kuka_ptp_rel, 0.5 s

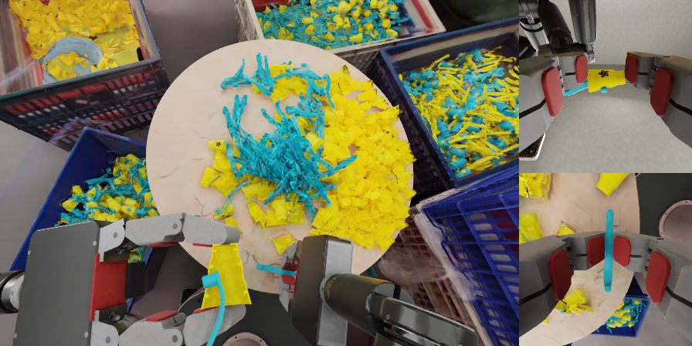R joints -73 117 -149 77 3 -106 -11, 325 -104 52, 0 6 -100, -96 28 2, 11. L joints -111 -93 93 -48 -112 92 -70, 368 17 405, 4 -92 39, 100 4 0, 51. Camera 393 9 668, 27 -10 -96, -7 -99 9

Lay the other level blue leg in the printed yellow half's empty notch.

R: PTP_REL {A1 -2.29, A2 -9.87, A3 23.46, A4 35.74, A5 16.26, A6 -10.68, A7 -3.14}
R: GRIP(10.6)
L: PTP_REL {A1 9.01, A2 -0.66, A3 -0.69, A4 -12.58, A5 -0.56, A6 -4.53, A7 -1.85}
L: GRIP(50.8)
